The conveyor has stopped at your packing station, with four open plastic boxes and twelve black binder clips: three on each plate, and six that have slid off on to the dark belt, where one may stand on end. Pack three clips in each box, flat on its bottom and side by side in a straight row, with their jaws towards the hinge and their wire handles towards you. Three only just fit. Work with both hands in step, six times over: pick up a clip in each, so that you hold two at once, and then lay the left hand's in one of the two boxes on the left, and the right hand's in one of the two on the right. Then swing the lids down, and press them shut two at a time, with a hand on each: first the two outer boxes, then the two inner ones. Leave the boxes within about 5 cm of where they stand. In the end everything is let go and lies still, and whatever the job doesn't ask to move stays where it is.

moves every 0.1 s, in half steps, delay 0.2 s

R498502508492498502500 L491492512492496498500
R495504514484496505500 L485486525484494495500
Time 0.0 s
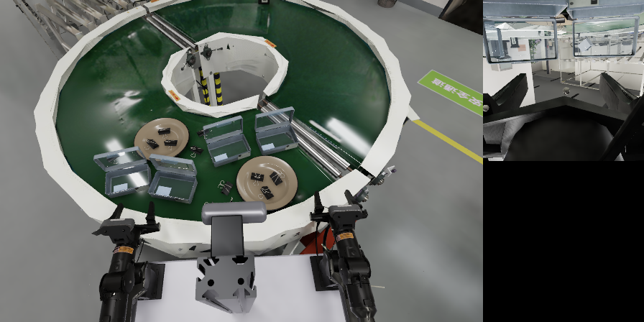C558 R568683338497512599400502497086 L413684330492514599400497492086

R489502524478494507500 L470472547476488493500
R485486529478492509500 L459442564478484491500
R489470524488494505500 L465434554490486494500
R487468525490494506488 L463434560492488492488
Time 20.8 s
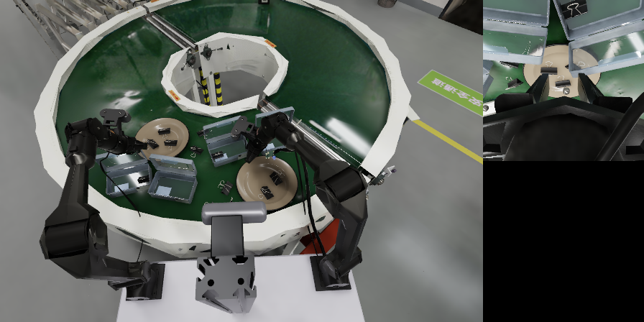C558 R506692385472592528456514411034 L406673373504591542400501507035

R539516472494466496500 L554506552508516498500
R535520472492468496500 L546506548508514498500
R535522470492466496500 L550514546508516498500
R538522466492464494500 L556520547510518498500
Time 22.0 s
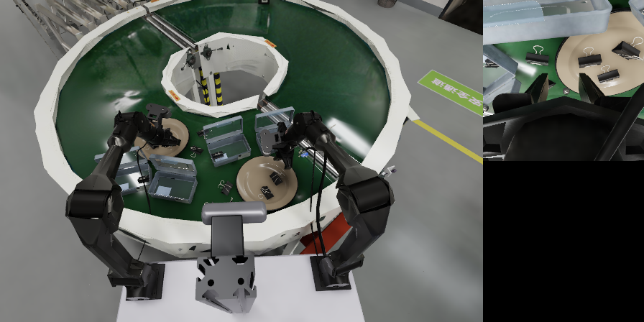C558 R526690377471594519511523403036 L429688390513591539405501531036

R518540467486472499500 L545506522506512498500
R516542467484474499500 L543502520506512498500
R509538468484478501500 L535496518506510498500
R505538468484482503500 L530492511508508496500
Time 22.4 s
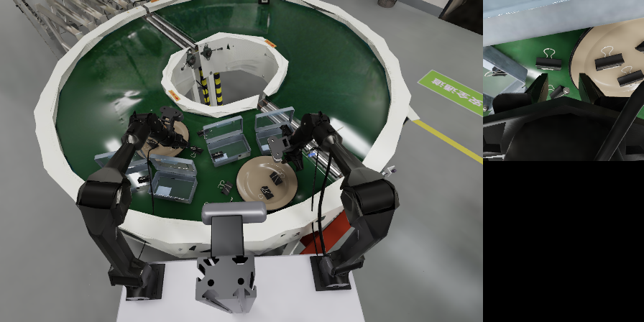C558 R532691375472595515528523407036 L436695393515592536407501538036

R501540470482486503500 L526488507508508496500
R499540472482488503500 L522488505508506496500
R497540474482490503500 L522490501506506496500
R497540474482490503500 L522492499504506496500
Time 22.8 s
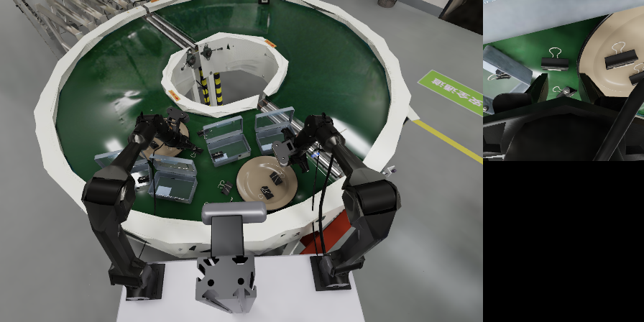C558 R535693374473595513538523410036 L440699394517592535409500542036

R497542474482490503500 L522492499504506496500
R495540476482492505500 L520490499504506496500
R493538478482496505500 L516486501506504496500
R491534480484498505500 L512482501506502496500
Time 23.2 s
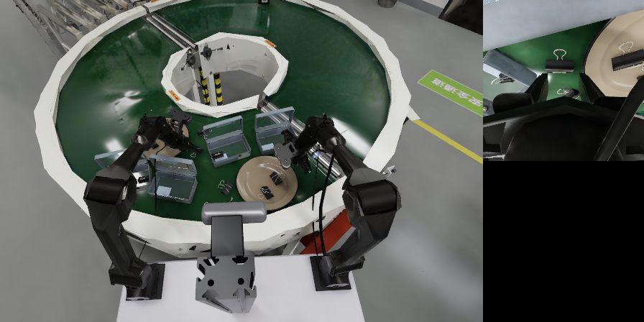C558 R536695373473596511543523413036 L442701394517592534410500544036

R491534480482500505500 L510478502506500496500
R491532480482500505500 L510476502506500496500
R489532479482500505500 L508476500506500496500
R491528482484500505500 L508476502506500496500
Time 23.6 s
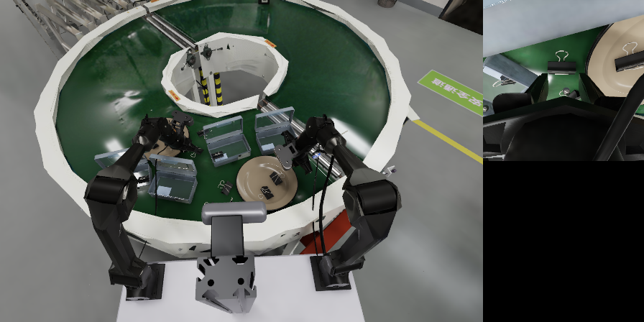C558 R536695372473596511544523413036 L442702394518592534411500545036

R495520486488500503500 L506478500
R498510490492500502500 L506480500
R500502494 L504486500
R500500496 L502494500
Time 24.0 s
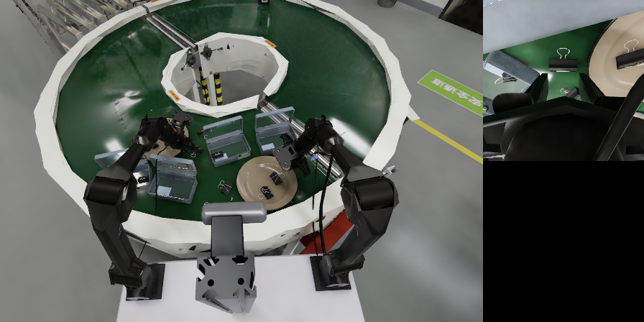C558 R535699371471595505543518411036 L443700394519591536411500545036

hold
hold
hold
R496512500498498500505 L504516508
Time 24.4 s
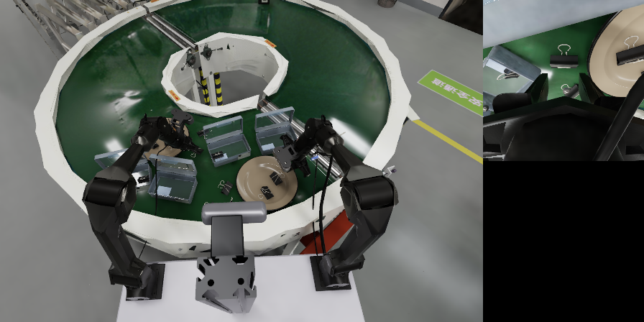C558 R535699370471596504543517411036 L443699394519591537411500545036

R492524498494496498505 L505532514
R490532498490496498500 L507544518
R488532497490496498500 L507552518
R490520498494496498500 L505542512
R490514498 L506534510
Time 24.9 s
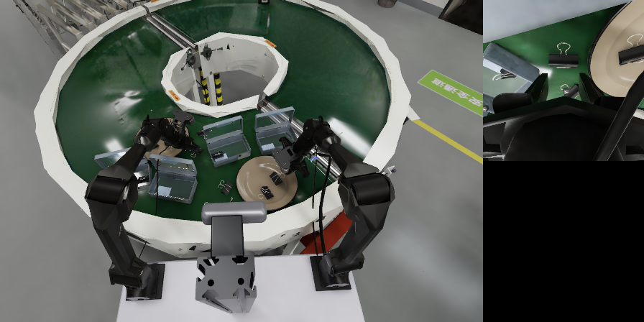C558 R535703370471596500543513411040 L444702396519591538411500545036

R492512500498496498500 L506530510
R492512500496496498500 L506528508
R492512500 L504528508
R492510500 L504524508
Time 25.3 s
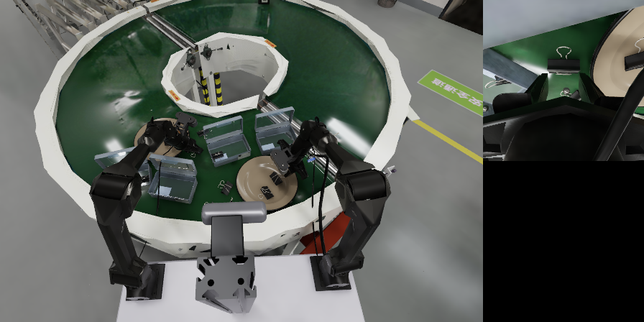C558 R534706369472596496545509411040 L445707398519591537411500545036

R492508500498496500500 L502524508
R492510500 L504522508
R492510500498496498500 L504522508
R494506500 L502514506
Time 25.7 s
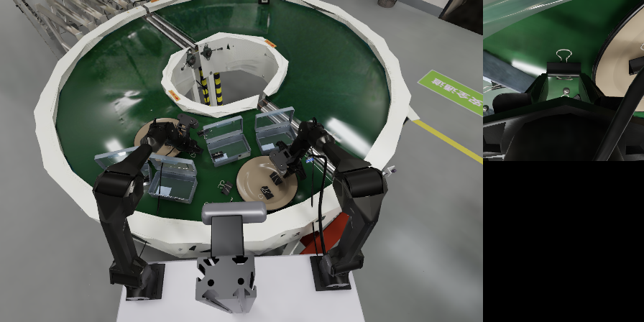C558 R533709369473596494545507411040 L446710399519591537411500545036

R494500502 L502508504
R496498502 L500504504
R496496502 L500504504
R496496502 L500504502
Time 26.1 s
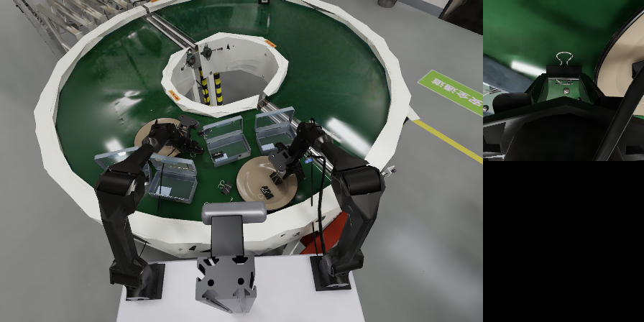C558 R532710369473596492546506411040 L446712399519591537411501545036

R498496502 L500504502
hold
hold
hold
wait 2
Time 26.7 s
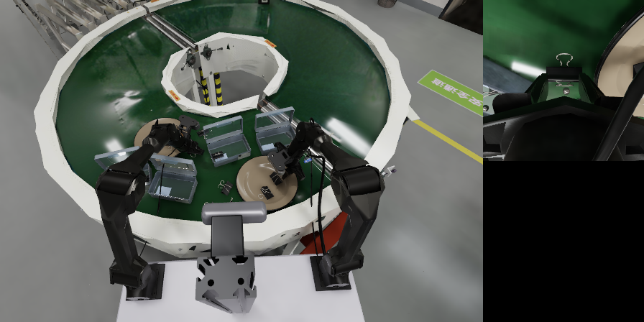C558 R532710369473596492547506412040 L446713399519591536411501545036

hold
hold
R500498500500500500461 L500500500500500500464
R500498500500500500461 L500500500500500500464
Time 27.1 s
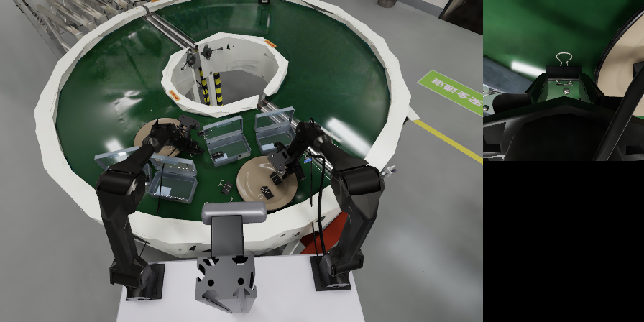C558 R532710369473596492547506412040 L446712400519591537411500545036

R500500500500500500475 L500500500500500502479
R500500500500500500482 L500500500500500502482
R500500500500500500482 L500500500500500500482
R500500500500500500482 L498500500498500500482
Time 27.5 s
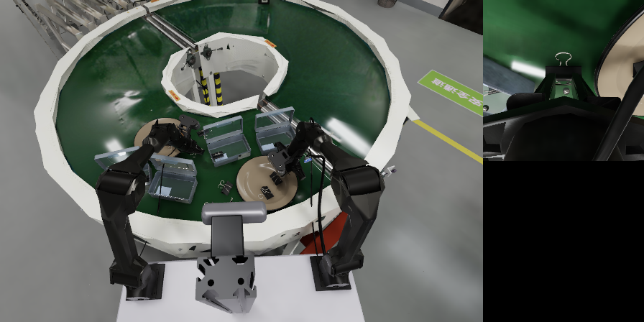C558 R532710369473596493547506412020 L446712400519591537411500545019

R498480502502506502490 L498484498
R496462504506512502490 L498468496
R494452510508522502490 L498450490
R489452512508532502490 L499432484500496502490
